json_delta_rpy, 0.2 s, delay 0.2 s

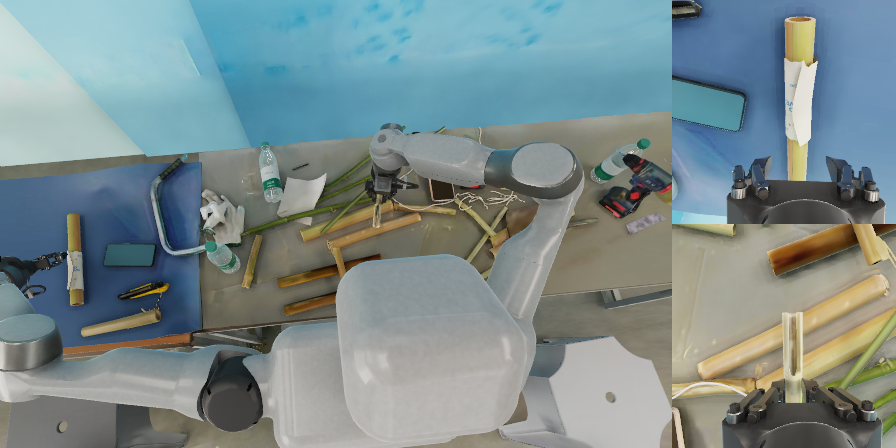R 482 -127 98, -3 -2 -100, 20 98 -2, 20. L 390 849 117, 49 9 -87, -18 98 0, 64. Camera 26 40 1198, 34 -2 -94, -9 -100 -1

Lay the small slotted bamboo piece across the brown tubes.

{"right": {"position": {"x": -56.3, "y": 18.2, "z": 5.2}, "rotation": {"roll": 0.2, "pitch": -0.7, "yaw": 5.1}, "grip": 0.00}}
